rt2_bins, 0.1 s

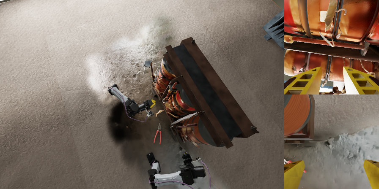R 279 -352 303, 48 2 -88, 2 -100 -1, 94. L 212 191 379, 100 -3 2, 2 -17 -99, 33. Camera 12 18 1395, 13 26 -96, 91 -42 1

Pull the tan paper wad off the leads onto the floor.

0 128 128 128 128 128 128 0 131 107 128 135 131 123 167
